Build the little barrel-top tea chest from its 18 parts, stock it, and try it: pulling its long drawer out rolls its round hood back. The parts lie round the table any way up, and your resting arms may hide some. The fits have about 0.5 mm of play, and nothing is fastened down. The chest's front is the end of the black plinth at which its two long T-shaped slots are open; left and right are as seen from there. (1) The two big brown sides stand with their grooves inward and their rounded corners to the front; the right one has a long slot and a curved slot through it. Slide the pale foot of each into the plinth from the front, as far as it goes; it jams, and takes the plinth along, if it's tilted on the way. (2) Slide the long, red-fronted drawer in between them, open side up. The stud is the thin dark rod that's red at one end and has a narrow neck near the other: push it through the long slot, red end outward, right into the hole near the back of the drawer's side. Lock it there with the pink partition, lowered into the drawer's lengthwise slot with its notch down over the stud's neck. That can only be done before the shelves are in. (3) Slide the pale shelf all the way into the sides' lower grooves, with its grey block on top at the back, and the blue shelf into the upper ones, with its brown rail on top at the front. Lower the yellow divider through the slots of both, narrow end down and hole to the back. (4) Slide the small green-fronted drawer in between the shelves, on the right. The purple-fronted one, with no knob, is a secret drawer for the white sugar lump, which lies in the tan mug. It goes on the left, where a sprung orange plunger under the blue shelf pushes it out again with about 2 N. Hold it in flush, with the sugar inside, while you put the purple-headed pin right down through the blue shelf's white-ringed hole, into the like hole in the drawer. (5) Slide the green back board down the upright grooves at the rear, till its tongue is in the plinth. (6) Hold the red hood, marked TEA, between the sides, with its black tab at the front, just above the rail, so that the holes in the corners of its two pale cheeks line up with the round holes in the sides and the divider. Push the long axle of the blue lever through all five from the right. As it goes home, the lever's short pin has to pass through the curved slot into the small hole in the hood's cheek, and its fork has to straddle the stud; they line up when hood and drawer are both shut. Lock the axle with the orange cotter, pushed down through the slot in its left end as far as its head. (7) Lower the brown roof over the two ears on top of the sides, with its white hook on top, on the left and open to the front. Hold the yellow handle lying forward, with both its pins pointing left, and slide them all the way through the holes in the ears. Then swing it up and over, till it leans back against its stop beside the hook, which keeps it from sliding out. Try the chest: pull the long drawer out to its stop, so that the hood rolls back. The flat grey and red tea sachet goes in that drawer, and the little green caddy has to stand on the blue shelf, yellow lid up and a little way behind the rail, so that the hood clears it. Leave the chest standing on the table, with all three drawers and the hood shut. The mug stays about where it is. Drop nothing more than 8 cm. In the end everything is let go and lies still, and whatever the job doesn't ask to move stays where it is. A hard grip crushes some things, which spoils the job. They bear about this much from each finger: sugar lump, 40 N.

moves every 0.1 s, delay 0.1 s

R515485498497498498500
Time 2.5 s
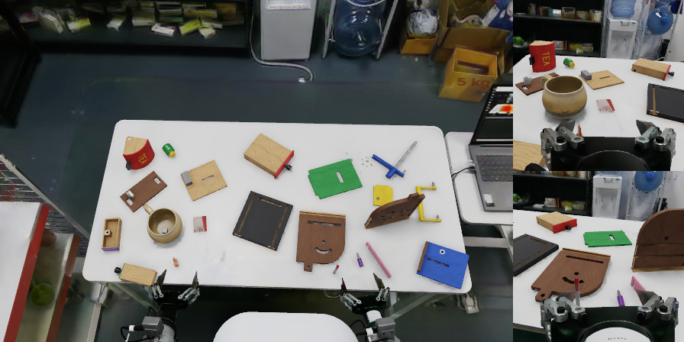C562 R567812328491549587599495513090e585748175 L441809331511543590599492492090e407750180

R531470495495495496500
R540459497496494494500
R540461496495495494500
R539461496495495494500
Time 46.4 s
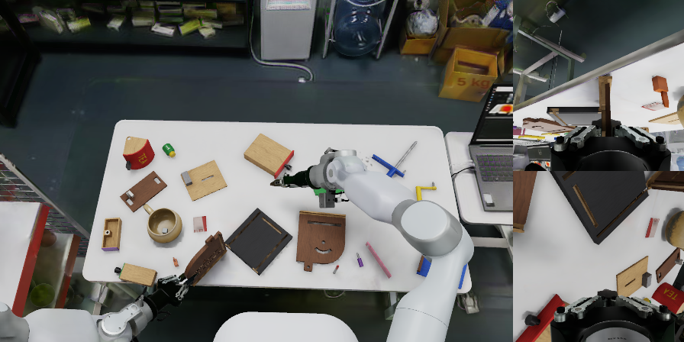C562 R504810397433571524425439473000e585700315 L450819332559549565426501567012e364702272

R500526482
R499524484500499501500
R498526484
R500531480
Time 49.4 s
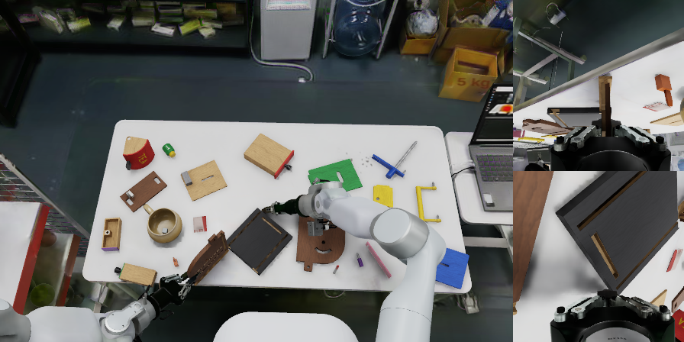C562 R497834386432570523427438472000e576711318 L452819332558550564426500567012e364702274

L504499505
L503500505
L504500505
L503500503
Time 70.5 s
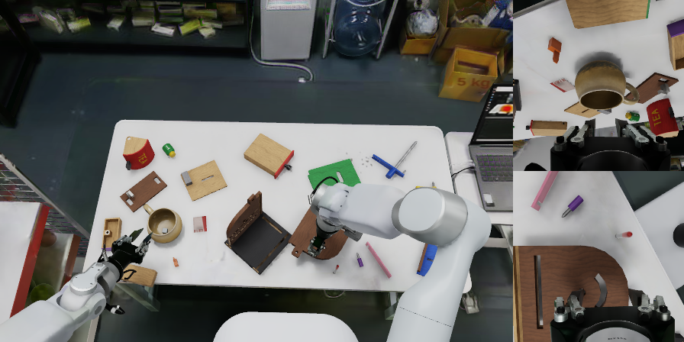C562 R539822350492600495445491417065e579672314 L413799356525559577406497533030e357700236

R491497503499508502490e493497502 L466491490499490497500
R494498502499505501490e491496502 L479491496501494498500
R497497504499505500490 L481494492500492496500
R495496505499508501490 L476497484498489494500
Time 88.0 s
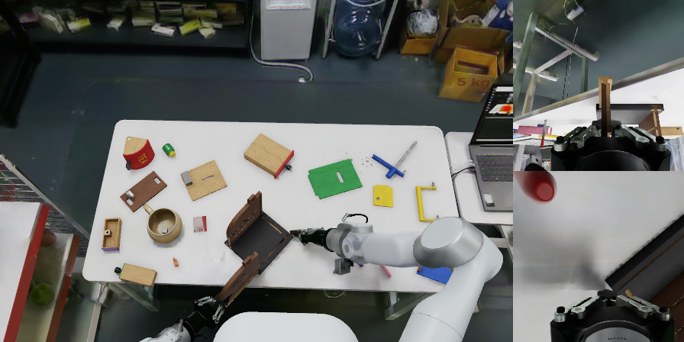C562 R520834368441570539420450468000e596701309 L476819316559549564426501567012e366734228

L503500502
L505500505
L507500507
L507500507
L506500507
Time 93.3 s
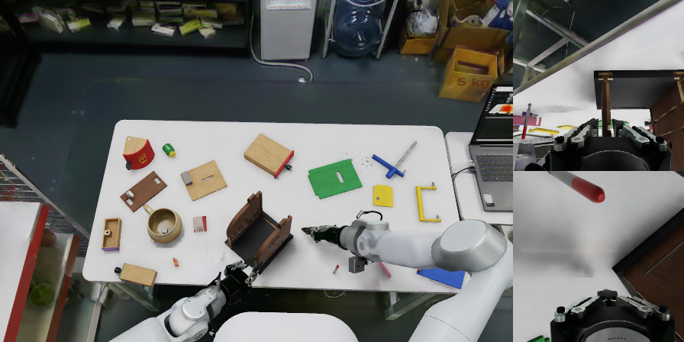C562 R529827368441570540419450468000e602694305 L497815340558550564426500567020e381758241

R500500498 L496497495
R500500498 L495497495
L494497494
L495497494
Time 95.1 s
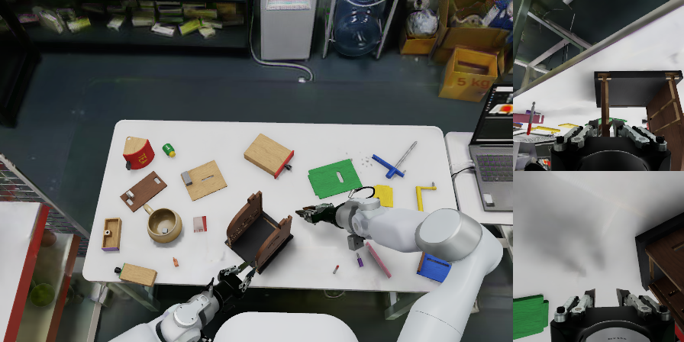C562 R528826385443571541421465450031e593695311 L494812336558550565426500567020e377753238

R497499537509492494500
R499500536508493494500
R498500535508493494500
R498500536509493494500
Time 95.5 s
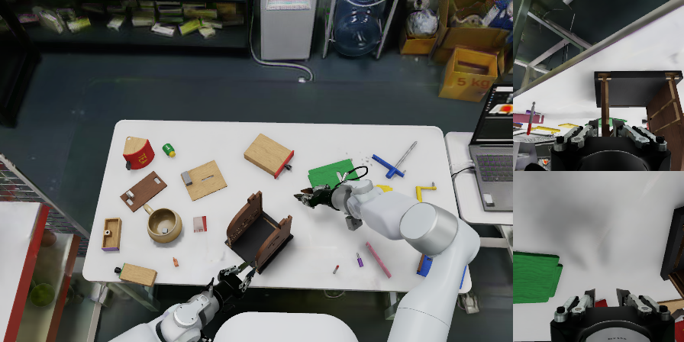C562 R527825399444571543425478438031e585698315 L494812336558550565426500567020e377753238

R498500533508494495500
R500501521505497496500
R500501517504497497500
R499501517504496497500
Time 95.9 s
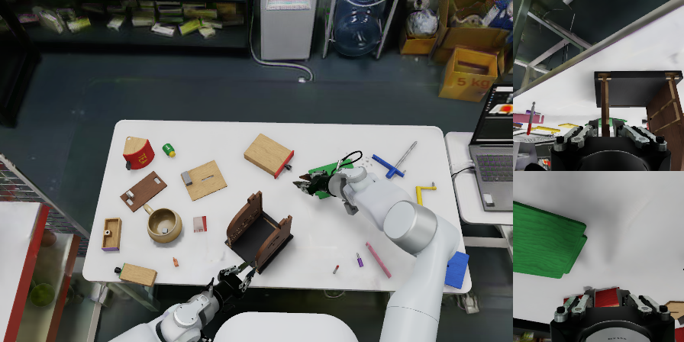C562 R527824410446571545428489431031e578702318 L494812336558550565426500567020e377753238

R499500517504497497500
R499500514503497498500
R499501511502498498500
R500502509502499498500
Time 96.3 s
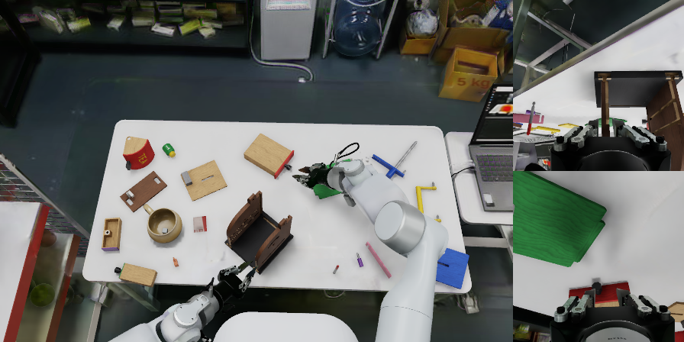C562 R526824416446571546432495427031e575705319 L494812336558550565426500567020e377753238

R499501508502498499500
R499501507502498499500
R499501508502499498500
R498501506502499499500
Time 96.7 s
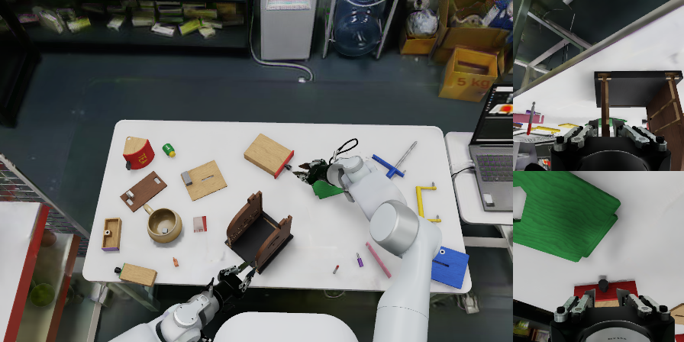C562 R526824420447571546433498426031e573707319 L494812336558550565426500567020e377753238

R499501503e501506499
R500502501
hold
hold
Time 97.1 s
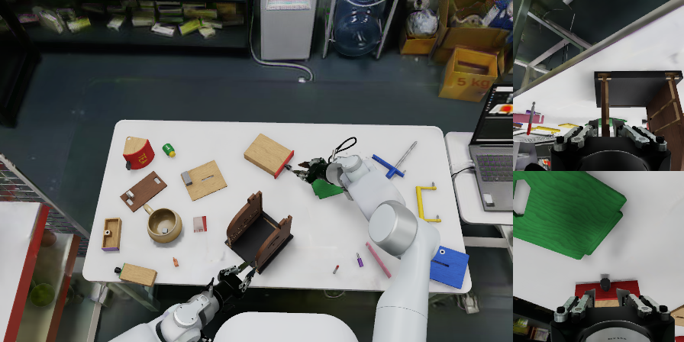C562 R526824421447571547434500425031e572709319 L494812336558550565426500567020e377753238

hold
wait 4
R494507504
R489513507
R486514506
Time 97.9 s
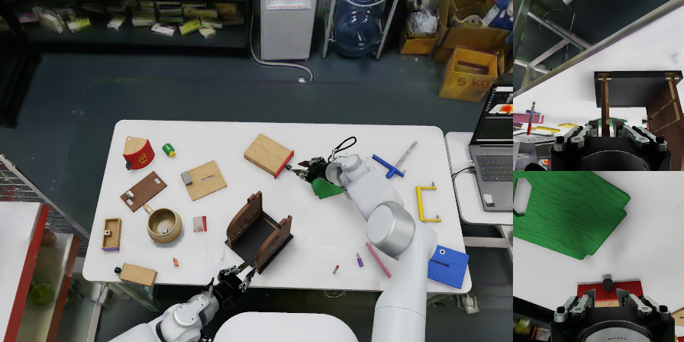C562 R524827422447571547434500425031e570712319 L494812336558550565426500567020e377753238

R490511506
R493507506501501499500
R494506504
R493505503
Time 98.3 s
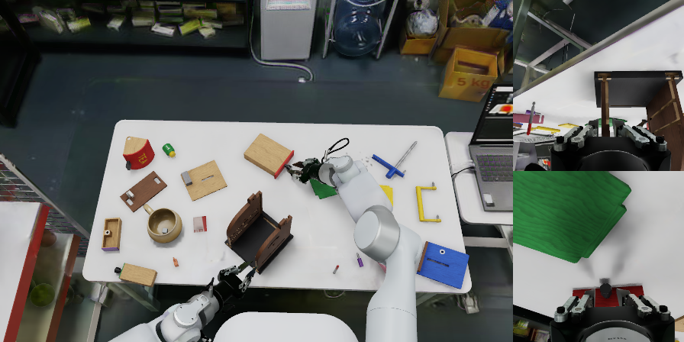C562 R521831424448571548433501426031e566718319 L494812336558550565426500567020e377753238

R496503502
R496503502
R495503503
R495504502
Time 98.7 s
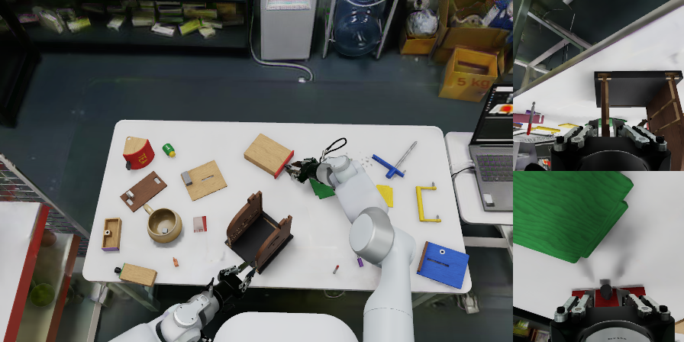C562 R521832425448571548433501426031e564721319 L494812336558550565426500567020e377753238

R496503501
R497502502
R496501501
R497500501
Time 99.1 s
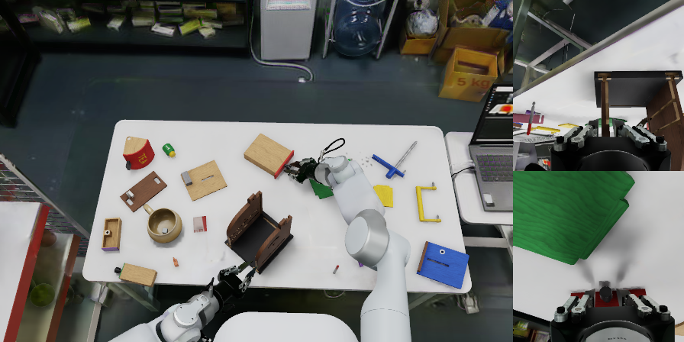C562 R519833426448571548433501426031e562724318 L494812336558550565426500567020e377753238

R498500500
R498500500500500501468
R497500500500500501468
R498500500500500500480
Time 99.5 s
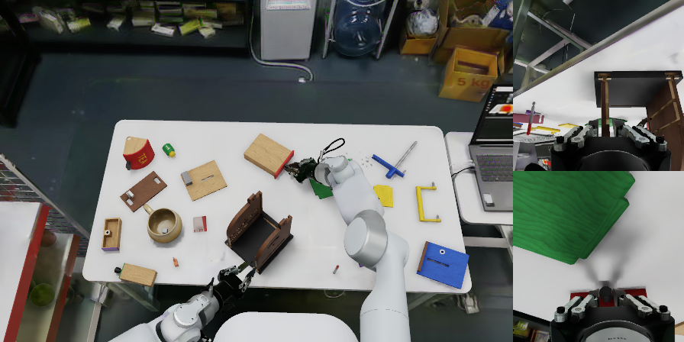C562 R520833426448571548433501426018e562724318 L494812336558550565426500567020e377753238

R498500500500500500482
R499500499500500500482
R499500500500500500482
hold
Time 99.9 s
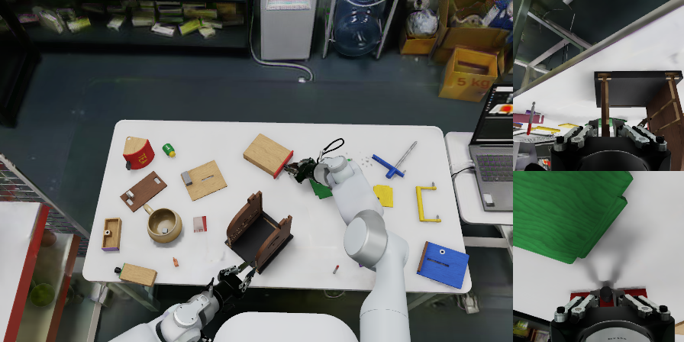C562 R519833426448571548433501426018e562724318 L494812336558550565426500567020e377753238

hold
hold
hold
R501495500
R501490500
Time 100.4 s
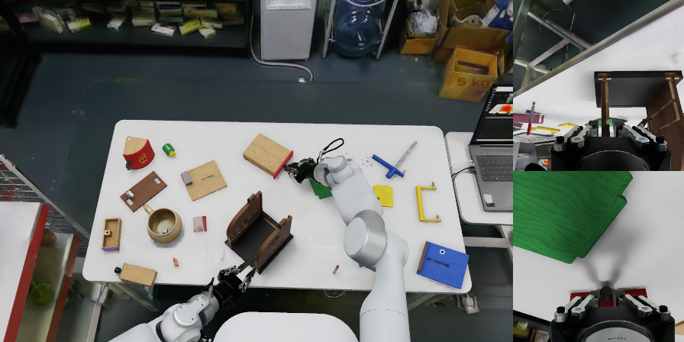C562 R519833426448571548433500426018e563723318 L494812336558550565426500567020e377753238

R501486497
R502484495
R501486491
R500486491
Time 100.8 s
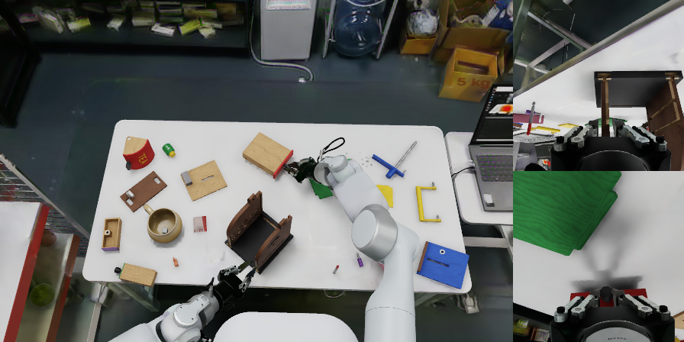C562 R519829424448571548433500426018e565716320 L494812336558550565426500567020e377753238

R500491495
R501496499
R502499501
R503499502
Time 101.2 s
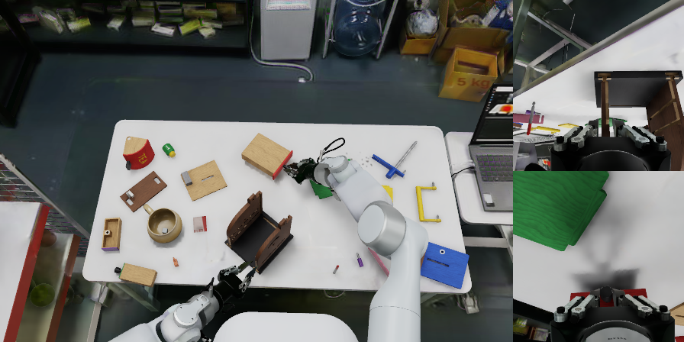C562 R518826422447571547433500426018e568711320 L494812336558550565426500567020e377753238

R503499502
R503499501
R502499501
hold
hold
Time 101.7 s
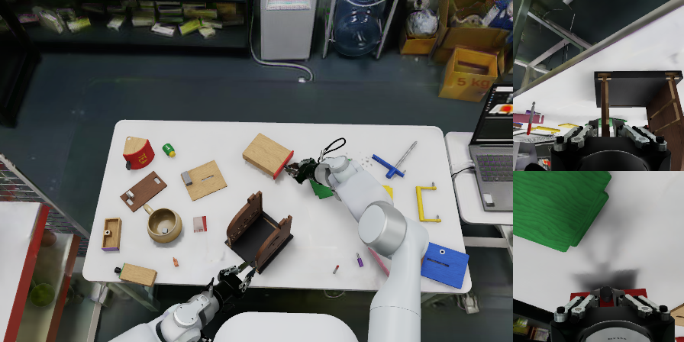C562 R519826422448571548433501426018e570709320 L494812336558550565426500567020e377753238

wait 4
R498489490498501504490
R496477480496502509490
R494470477495503511490
R494481483497502508490
R491475476496502511490 L500484501496500492500
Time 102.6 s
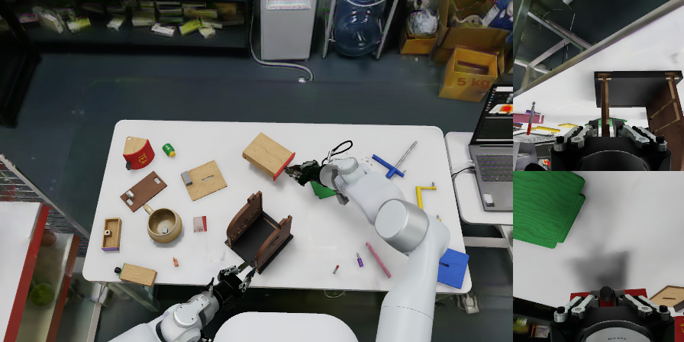C562 R518817415441566547431490428018e578700318 L494812336558550565426500567020e376752238

R491464465493504515490 L500468503492501485500
R491455461492505517490 L497460508493501485500
R487455459491504518490 L497460508493501485500
R487457456491504519490 L498461507493501484500
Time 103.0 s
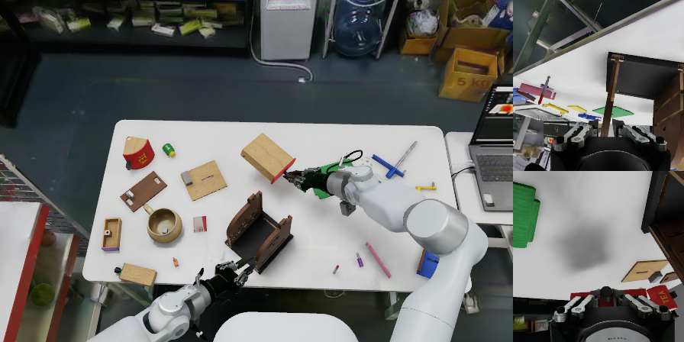C562 R515802401431557544432467435018e591691312 L495799336570544557430527566020e372747238

R488458457492504518490 L497463508493500484500
R488460457492504518490 L497466507493500484500
R487461458492504519490 L497468507493501484500
R489464458492504518490 L496473507492501485500
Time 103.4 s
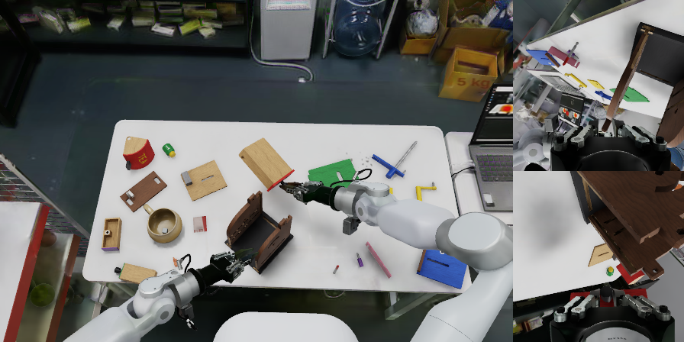C562 R511786384421542544439443444018e605686302 L495784338580531551441551562020e370743239

R489465458492504518490 L495475508492500485500
R489469462493504517490 L496479507493500486500
R490475466493503515490 L496484506494500488500
R492480472494502512490 L497489505494500490500
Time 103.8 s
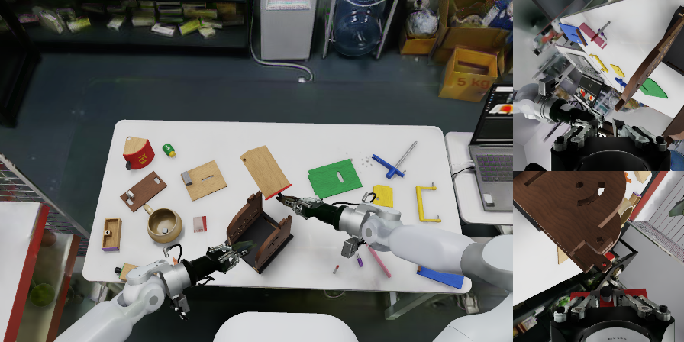C562 R509775371416529546450427453018e614686292 L494775340586521547452568556020e369742239

R492481472495503512490 L498489504494500490500
R492480469494504513490 L499488505494501488500
R492484470494502512490 L499490505495501490500
R492483471494502513490 L497492506495500490500
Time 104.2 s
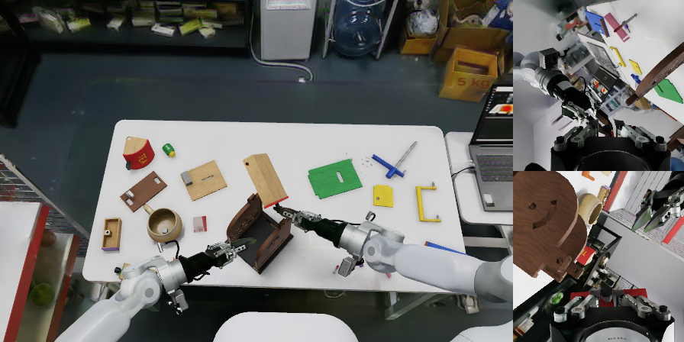C562 R506767360414518548461417461018e620688285 L494770340589512544465580549020e370744238

R493482469494504514490 L498489505494500488500
R493486472494503511490 L498493505494500490500
R493487471494502512490 L498494505494500490500
R494485472495503513490 L498493505495500489500
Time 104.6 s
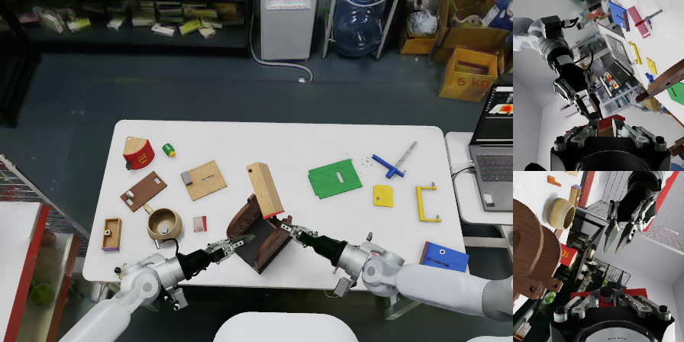C562 R504760349415505552476408469018e625692279 L494766342590500543480589540020e372747238

R494489472494502511490 L498494505495500490500
R495492483496501506490 L499498504497500495500
R496493488497501505490 L499498503498500496500
R497493487497501506490 L500496502498500494500
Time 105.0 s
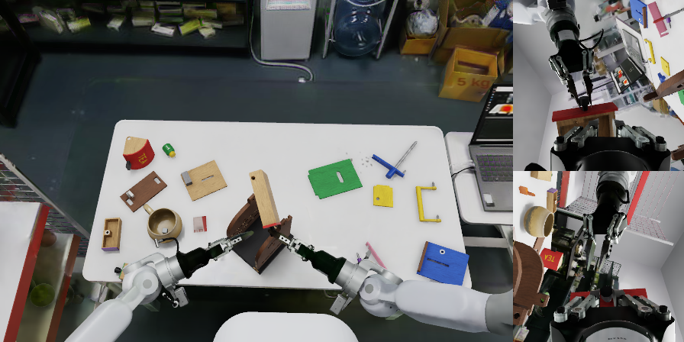C562 R502757341416499554485404475018e627695276 L493764343590493543490593535020e374750238

R497493486497501506490 L500498502498500495500
R497494489498501505490 L500500502497500496500
R497495490498501505490 L500499501498500497500
R497496491498501504490 L500499501499501497500
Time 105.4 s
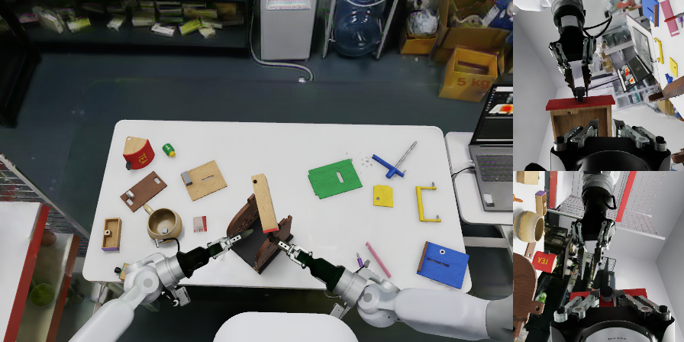C562 R501755337417495555491403478018e627697275 L493763344589490544495594533020e375751238

R498496492499501504490 L500499501498501497500
R498495492499501504490 L500499502498500497500
R498496492498501503490 L500499501499500497500
R498496495
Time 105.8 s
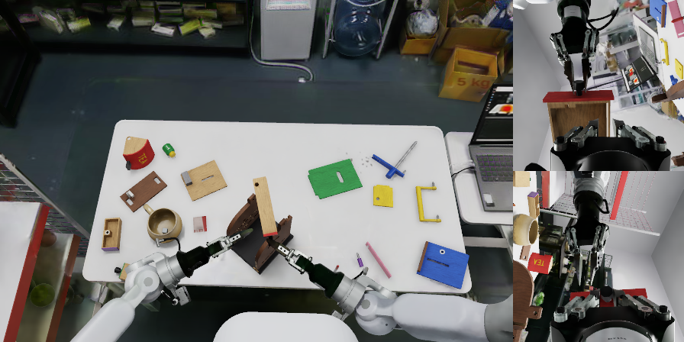C562 R501754334418492557495402480018e627698274 L493762344589486543500595530020e376752238

R499497498
R499498499
R499498499
R499498499
R499498499
hold
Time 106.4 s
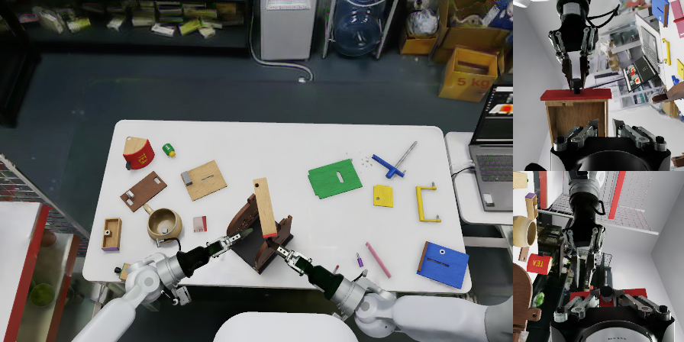C562 R501754334418492557496402480018e627699274 L493763344589486543500595530020e377753239

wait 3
L510499504499501500500
L518498507499502500500
L514497505
L511499505500502500500
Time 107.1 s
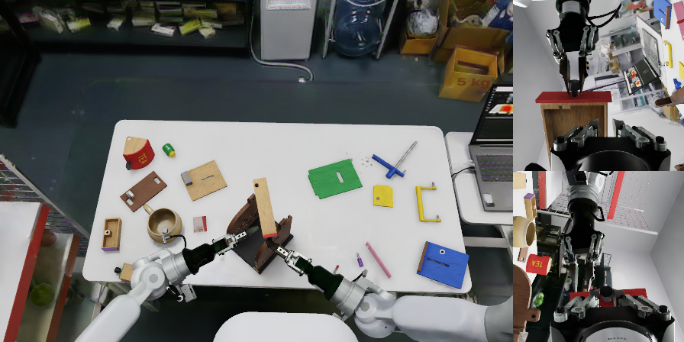C562 R500753334418492557496402480018e627699274 L498762346590486542502596529020e379756241

L512501506
L512499506
L510499504500501501500
L508500503
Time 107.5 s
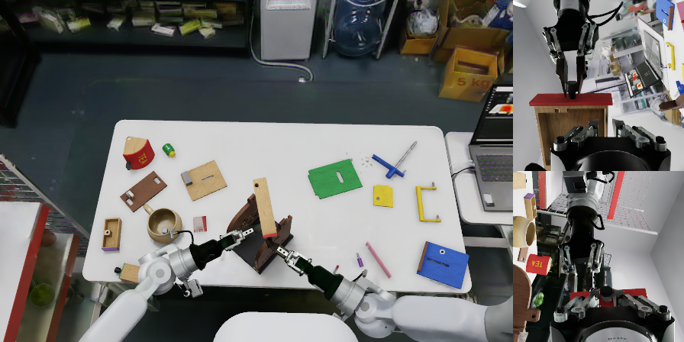C562 R500753334418492557496402480018e627699274 L502762347591487540501596529020e382758244

L506499504500501500500
L505501502e500499508
L505500503e499498509
L506501502500501501500
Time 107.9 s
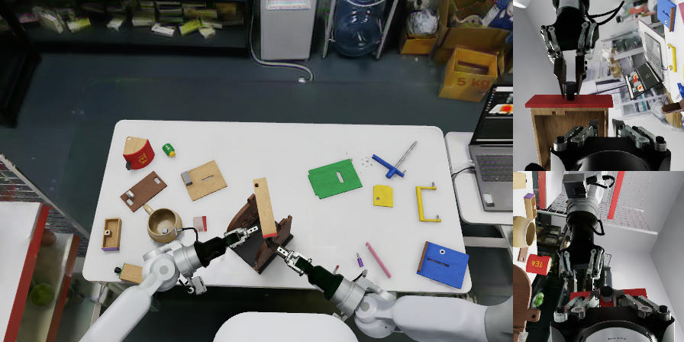C562 R500753334418492557496402480018e627699274 L505762348591486539502596529020e383759247

L505500502
L503500502
hold
L500500500500500500480
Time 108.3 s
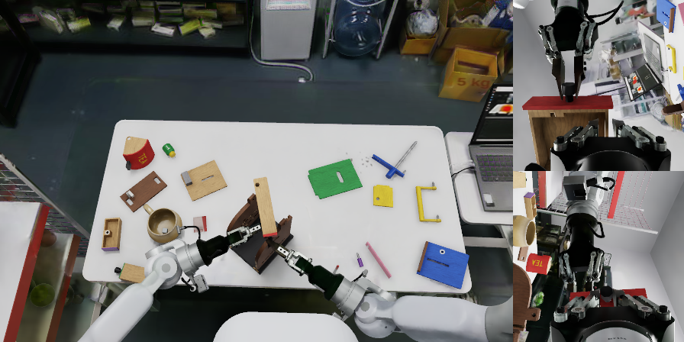C562 R501753334419492557496402480018e628699274 L506762349591487538502596529020e383759248

L500500500500500500480
L500500500500500500490
hold
hold
